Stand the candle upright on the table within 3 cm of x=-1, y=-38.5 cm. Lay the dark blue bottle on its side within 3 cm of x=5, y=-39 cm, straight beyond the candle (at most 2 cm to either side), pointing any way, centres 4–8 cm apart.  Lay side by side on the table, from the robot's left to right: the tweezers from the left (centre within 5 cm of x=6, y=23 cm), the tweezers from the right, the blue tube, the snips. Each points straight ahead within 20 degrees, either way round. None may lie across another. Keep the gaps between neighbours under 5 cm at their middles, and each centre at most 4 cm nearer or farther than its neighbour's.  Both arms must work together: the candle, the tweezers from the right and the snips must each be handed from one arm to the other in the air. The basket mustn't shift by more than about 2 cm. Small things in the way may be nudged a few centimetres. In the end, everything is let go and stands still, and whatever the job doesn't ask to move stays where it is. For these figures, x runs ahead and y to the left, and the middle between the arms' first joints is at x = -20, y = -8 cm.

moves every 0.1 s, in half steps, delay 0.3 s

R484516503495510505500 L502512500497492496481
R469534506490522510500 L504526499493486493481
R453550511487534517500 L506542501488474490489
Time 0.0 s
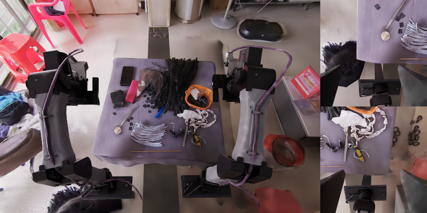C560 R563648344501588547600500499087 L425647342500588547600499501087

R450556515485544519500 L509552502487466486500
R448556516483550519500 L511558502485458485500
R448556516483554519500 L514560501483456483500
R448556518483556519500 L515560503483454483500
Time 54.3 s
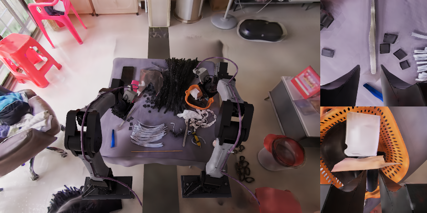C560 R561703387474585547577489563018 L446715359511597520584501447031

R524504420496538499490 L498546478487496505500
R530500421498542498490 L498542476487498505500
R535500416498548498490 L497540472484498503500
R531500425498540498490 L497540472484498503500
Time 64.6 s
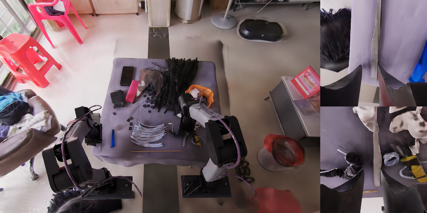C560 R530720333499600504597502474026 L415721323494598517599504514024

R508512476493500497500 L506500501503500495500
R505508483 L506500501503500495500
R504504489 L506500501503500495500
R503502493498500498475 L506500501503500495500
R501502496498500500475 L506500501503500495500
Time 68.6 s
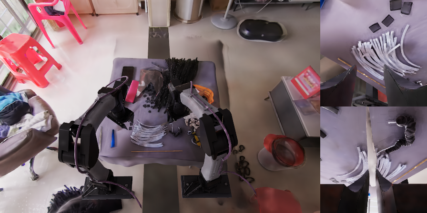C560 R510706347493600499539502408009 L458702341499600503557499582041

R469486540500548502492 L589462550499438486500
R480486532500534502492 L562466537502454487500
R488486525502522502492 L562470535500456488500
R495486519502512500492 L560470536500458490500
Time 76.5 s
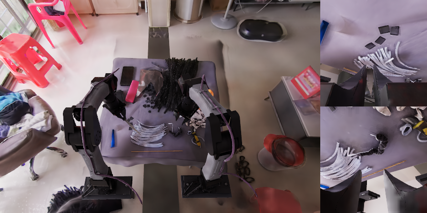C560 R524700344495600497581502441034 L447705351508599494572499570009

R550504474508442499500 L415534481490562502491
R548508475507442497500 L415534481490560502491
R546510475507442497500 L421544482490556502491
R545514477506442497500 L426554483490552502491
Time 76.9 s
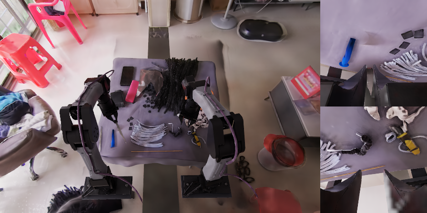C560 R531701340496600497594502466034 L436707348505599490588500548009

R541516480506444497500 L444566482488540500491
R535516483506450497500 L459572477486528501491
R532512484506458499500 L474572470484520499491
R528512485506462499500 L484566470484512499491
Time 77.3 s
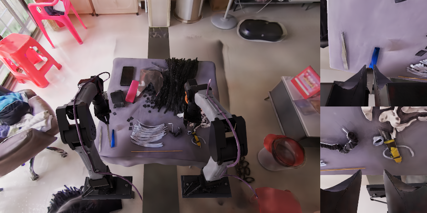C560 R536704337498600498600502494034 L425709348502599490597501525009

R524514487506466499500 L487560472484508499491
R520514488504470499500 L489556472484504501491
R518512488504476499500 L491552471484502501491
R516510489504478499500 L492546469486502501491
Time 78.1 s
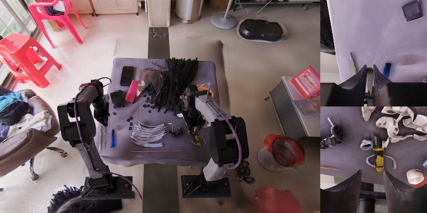C560 R541710335500600499596501529034 L422717349500599489599501515009

R509498492504496501500 L493530475488502500491
R507498493 L495518485492500501491
R507496493 L497508494
R507496493
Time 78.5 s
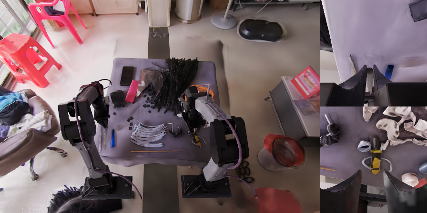C560 R542711335500600499593500536034 L422720346501599485599501515009

R505496495
R504498497
hold
hold
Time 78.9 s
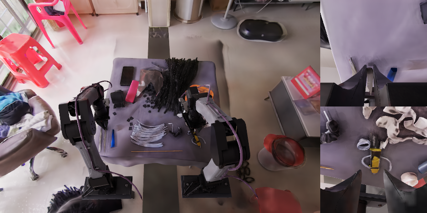C560 R542711334500600500593500537034 L421722345500599483599502514009

hold
hold
R503516495 L500500500500500500514
R507530493500502500500 L500500500500500500514
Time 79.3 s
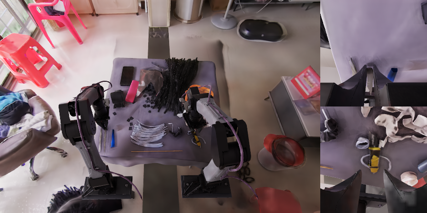C560 R543711334500600500593500537034 L421722345500599483599502514009

R506528489 L500500500500500500511
R504526491
R501526496
R503526495
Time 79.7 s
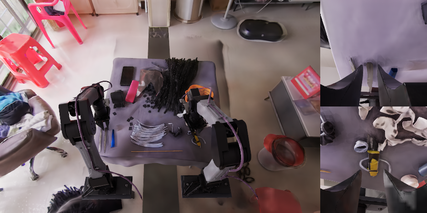C560 R544713334500600502593500536034 L421722345500599483599502514021

R503520493
R501522494
R501524496
R501526494494502499500
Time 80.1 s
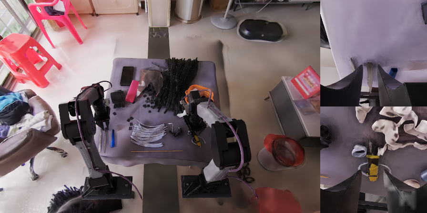C560 R544716333500600503593499536034 L421722345500599483599502514022

R501528494492502500500
R500528492492502500500
R500522492492500500500
R500518492492500500500
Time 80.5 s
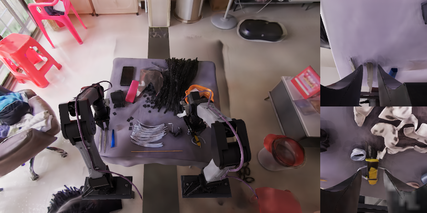C560 R544718334499600504593499536034 L421722345500599483599502514022

R500514492494500499500
R500514492494500499500
R500514492494500499500
R499512494494500499500
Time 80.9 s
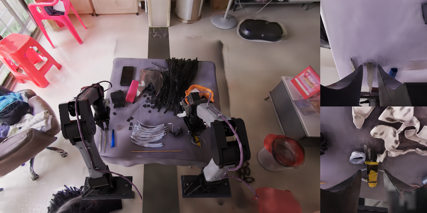C560 R544719334499600504593499536034 L421722345500599483599502514022

R499512496
R500508498
R500502500498500500475
R498500500500500500475
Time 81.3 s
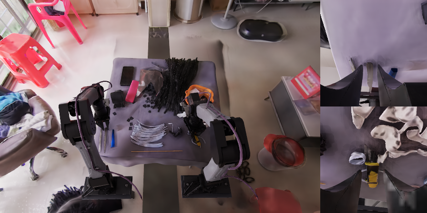C560 R544721333500600502593500536034 L421722345500599483599502514022

R498500502500500500485
R498500502500500500489
R498500502500500500489
R498500502500500500489
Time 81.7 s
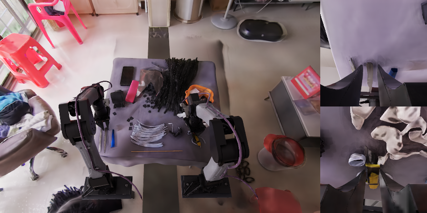C560 R544721333500600501593500536021 L421722345500599483599502514022

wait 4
R498480502 L500486502
R498462502 L500474502
R490426512502510502490 L499446506
R482398526507518503490 L499418514
R468404537511534504490 L514404532513490502500
R459424540513544504490 L532400539519480503500
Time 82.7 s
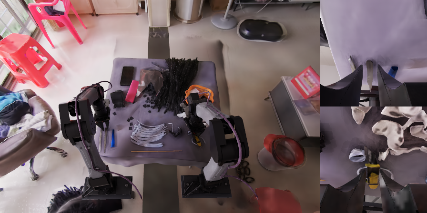C560 R544719331500600497593501535021 L421721343501598480599502514022

R464454525511538504490 L531420537519480503500
R463470519507542503490 L545436534519472503500
R460478516501548504490 L561450531516466501500
R453480523501554506490 L575452529516458501500
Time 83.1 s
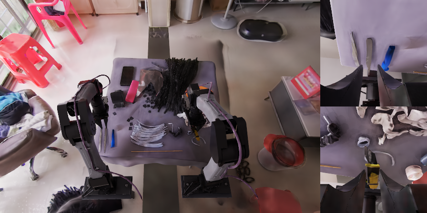C560 R541707336500600498597500522021 L422711343501597476598503519022

R451486523501558506490 L581450532518454501500
R449488520499560506490 L581448532518452501500
R449488520499562506490 L581450532518450499500
R449488520499562506490 L579450530518450499530
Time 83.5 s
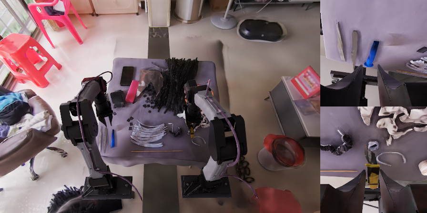C560 R537705339500600499600500500021 L430709345502598478594506533022

R451488519499562506490 L579450530518450499530
R451488519499562506490 L579450528516450497517
R453486519497562507490 L580452528516450497500
R451486521497562507490 L579452528516450497500
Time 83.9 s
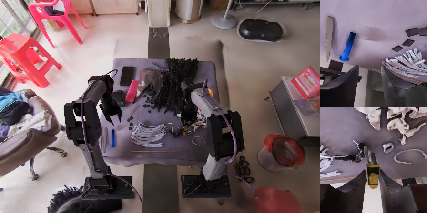C560 R530705342498600499596502472021 L440707347504598481585507553043

R451486523499562506490 L578450526516450497500
R451488521499562504490 L579450528516448497500
R451486521499562504490 L579450528516448497500
R451488523497562505490 L580452526516448497500
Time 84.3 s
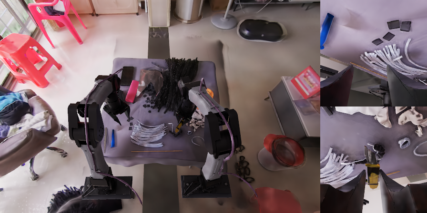C560 R524705345496600498584503446021 L450705348505598483571508570051

R453486523499564506490 L579450528515450495500
R453488523499564506490 L578448526515450495500
R451486523499562506490 L578448526515450495500
R450486528499562506490 L580446528517450495500
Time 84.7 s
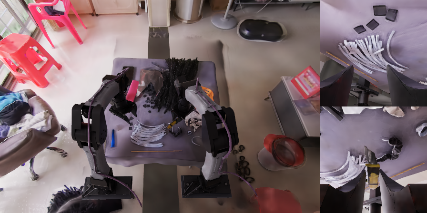C560 R518705347494600498565503424021 L460704350506599486553509585051

R449486532499562506490 L582442527517448495500
R449486532499562506490 L581442530517448493500
R449488532501562506490 L581442530515450493500
R453488529501556506490 L579452528515454493500
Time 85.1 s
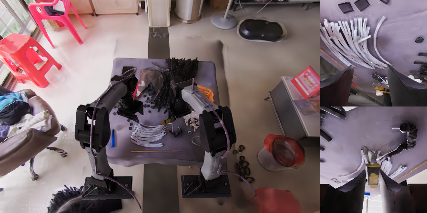C560 R512705350492600498541501409021 L471703351506599489533508594051

R460486526501550504490 L572462525513460493500
R470486522501538504490 L555470520511468494500
R481486516503524504490 L542480519509476494500
R488486510503514504490 L536488516509484494500
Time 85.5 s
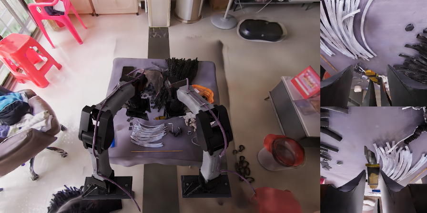C560 R505706353491600499515500401021 L481701353507600494512505599051

R489488508503508504490 L532494510507490495500
R489488508503504504490 L527500505504494497500
R489488506 L520502498
R491488506 L518508497
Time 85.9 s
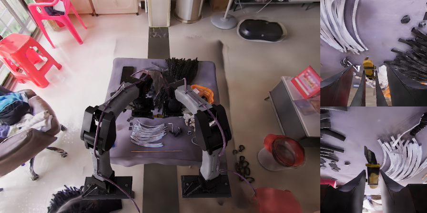C560 R503706355491600499504499400021 L487701355509600499500501600051

R494492501 L518510497
R496494501 L517514495
L515514493
L513510492
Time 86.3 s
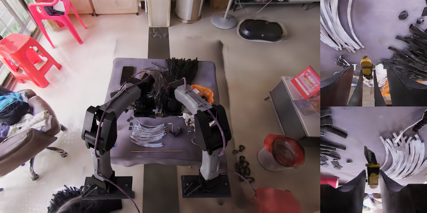C560 R502704356490599500502500400021 L489702356510600500498500600051

L511504492
L509500492
L509500494
L509500494
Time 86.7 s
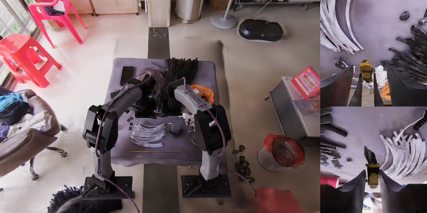C560 R502704356489599500502500400021 L490704356510600500498500600051

L507500495
L504500497
hold
hold
hold
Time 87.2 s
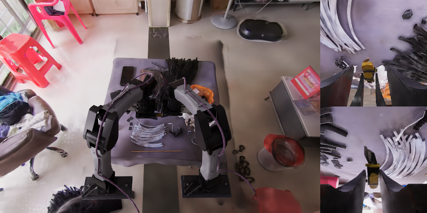C560 R502704356489599500502501400021 L491704356510600500498500600051

L502498500500500498460
L502498500500500498460
L502498500500500500475
L502498500500500500487
L500498500500500500487
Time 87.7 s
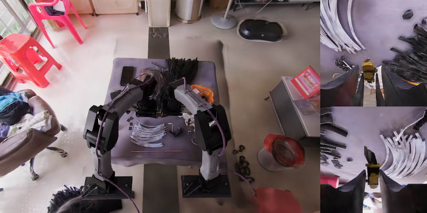C560 R502704356489599500502500400021 L491704356510600500498500600028

L502498500500500498487
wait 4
R500498500502500500524
R500498500502500500524
R500498500500500500518
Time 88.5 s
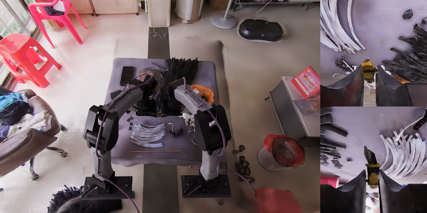C560 R502704356489599500502500400021 L491704356510600500498500600022

hold
hold
hold
hold
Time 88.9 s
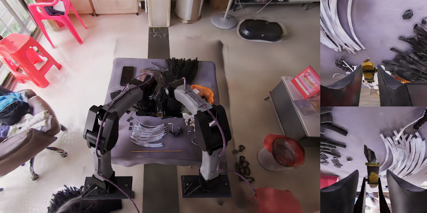C560 R502704356489599501502501400044 L491704356510600500498500600022

hold
R508486500 L482500499
R516472501 L465502498500502500490
R536454497503490493500 L446504492500516500490
R556444494506480489500 L431498491502530498490
R553456500508480488500 L446488492506530497490
R561468501511474482500 L453484487507540495490
R568476493507466474500 L452484481507550495490
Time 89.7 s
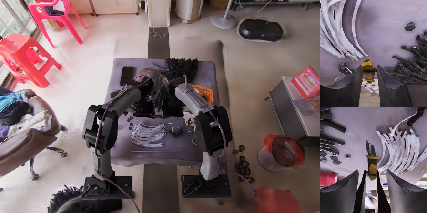C560 R504699354490600499504499400044 L486707354509600496500504600022

R577478490509462470540 L445488478505558495490
R580476493511458470540 L443490478505562495490
R576478492509462472527 L445490476503564495490
R570484493507464472500 L444492472503564495490
